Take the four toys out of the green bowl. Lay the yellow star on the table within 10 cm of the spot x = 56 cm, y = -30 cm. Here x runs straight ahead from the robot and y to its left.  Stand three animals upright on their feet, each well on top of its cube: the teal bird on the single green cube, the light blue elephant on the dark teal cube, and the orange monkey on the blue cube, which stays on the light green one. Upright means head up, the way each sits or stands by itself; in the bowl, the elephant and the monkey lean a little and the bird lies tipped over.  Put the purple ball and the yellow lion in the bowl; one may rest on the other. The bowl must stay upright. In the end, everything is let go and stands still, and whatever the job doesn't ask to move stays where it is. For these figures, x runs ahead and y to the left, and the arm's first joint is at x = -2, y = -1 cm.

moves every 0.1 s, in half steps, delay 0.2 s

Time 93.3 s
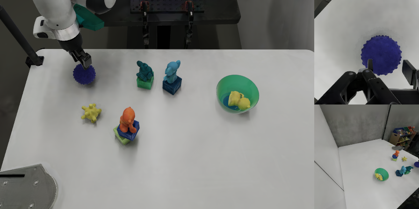C563 R432684385499600504574503433050e472530446

R495494496
R499496498
R501496497
R504496498
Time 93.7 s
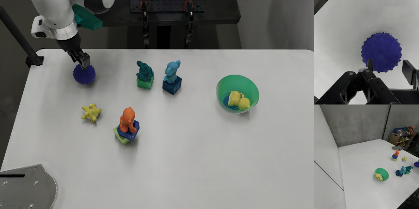C563 R431684384499600502575502434050e472530446

R506498499
R504498500
R503498501
hold
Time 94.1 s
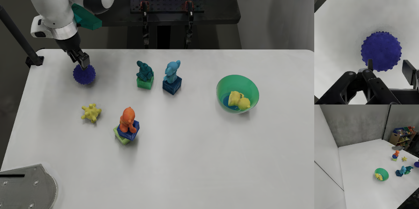C563 R431684384500600501575501434050e472530446

hold
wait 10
R500504500500500500538
R497510499500500500538
R495514498500500500536
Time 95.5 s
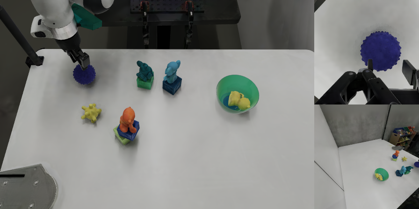C563 R431683384500600501575501434051e471530446

R495520498500500500527
R492526497500500500518
R492530497500500500510
R489532497
